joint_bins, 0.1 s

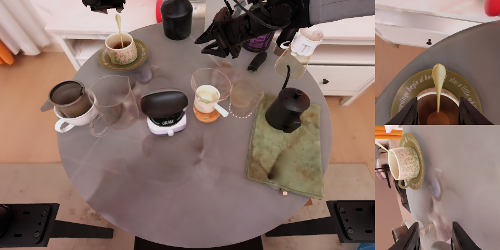R joints 34 119 86 -9 -25 66, 418 -29 128, 32 73 -60, -18 -58 -80, 29. L joints -22 134 128 -53 -17 -26, 548 229 152, 56 9 -82, 15 -99 -1, 36. Camera -32 19 460, 51 -1 -86, -1 -100 1

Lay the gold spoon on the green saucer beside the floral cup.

128 128 128 128 128 128 72 128 129 128 129 128 129 93
